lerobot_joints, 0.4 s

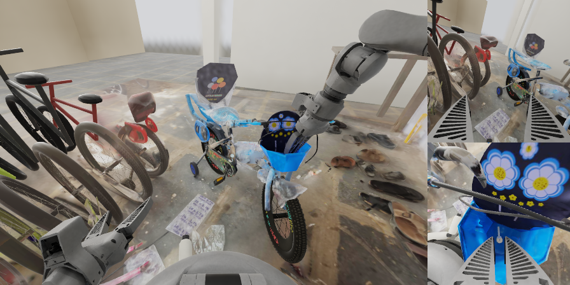R joints 61 -56 -105 -83 114 -79 -8, 565 -269 605, 21 17 -96, 42 -91 -7, 21. L joints 125 -18 -8 -165 -17 23 -13, 345 263 569, 95 1 -33, 12 -94 32, 119. Base. Camera 40 25 997, 83 0 -56, -1 -100 0
{"right_j1.pos": 61.4, "right_j2.pos": -56.5, "right_j3.pos": -104.7, "right_j4.pos": -83.3, "right_j5.pos": 113.5, "right_j6.pos": -79.4, "right_j7.pos": -8.4, "right_grip.pos": 17, "left_j1.pos": 125.0, "left_j2.pos": -17.9, "left_j3.pos": -8.5, "left_j4.pos": -165.2, "left_j5.pos": -17.3, "left_j6.pos": 22.9, "left_j7.pos": -12.8, "left_grip.pos": 99, "forward.pos": 0.0, "left.pos": 0.0, "turn_left.pos": 0.0}

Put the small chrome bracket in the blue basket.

{"right_j1.pos": 80.5, "right_j2.pos": -55.8, "right_j3.pos": -121.7, "right_j4.pos": -86.7, "right_j5.pos": 110.9, "right_j6.pos": -79.4, "right_j7.pos": 3.9, "right_grip.pos": 17, "left_j1.pos": 125.0, "left_j2.pos": -17.9, "left_j3.pos": -8.5, "left_j4.pos": -165.2, "left_j5.pos": -17.3, "left_j6.pos": 22.9, "left_j7.pos": -12.8, "left_grip.pos": 99, "forward.pos": 0.0, "left.pos": 0.0, "turn_left.pos": 0.0}
